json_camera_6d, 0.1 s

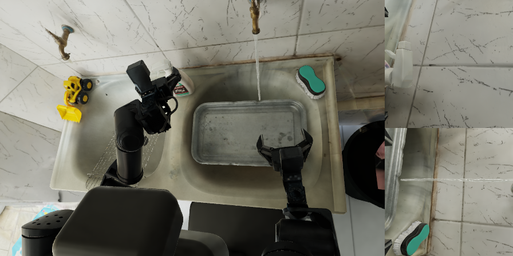R 264 6 711, 3 -83 56, 95 -15 -27, 107. L -112 -179 785, -8 -70 71, 93 -31 -20, 107. Camera 867, -29 -28 -91
{"right": {"position": [0.264, 0.006, 0.711], "rotation": [-0.306, -0.544, -0.781, 0.952, -0.152, -0.267], "gripper": 0.107}, "left": {"position": [-0.112, -0.179, 0.785], "rotation": [-0.363, -0.642, -0.676, 0.929, -0.310, -0.204], "gripper": 0.107}}

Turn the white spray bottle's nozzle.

{"right": {"position": [0.264, 0.006, 0.711], "rotation": [-0.306, -0.544, -0.781, 0.952, -0.152, -0.267], "gripper": 0.107}, "left": {"position": [-0.113, -0.181, 0.785], "rotation": [-0.362, -0.640, -0.677, 0.929, -0.310, -0.203], "gripper": 0.107}}
